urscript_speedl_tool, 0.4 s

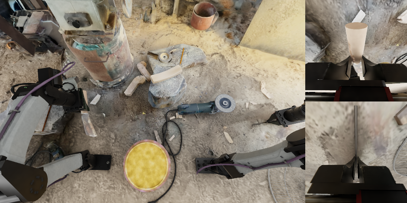R 627 688 144, 24 97 4, 20 -1 -98, 6. L -343 603 186, 7 97 24, 98 -11 18, 31. Camera 704, -1 94 35, 100 1 0

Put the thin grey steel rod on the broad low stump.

speedl(in_tool([-0.001, 0.000, 0.002, 0.00, 0.00, -0.02]), a=5) # right
rq_move(255) # right
speedl(in_tool([0.025, -0.077, -0.026, 0.14, 0.06, -0.72]), a=5) # left
rq_move(195) # left
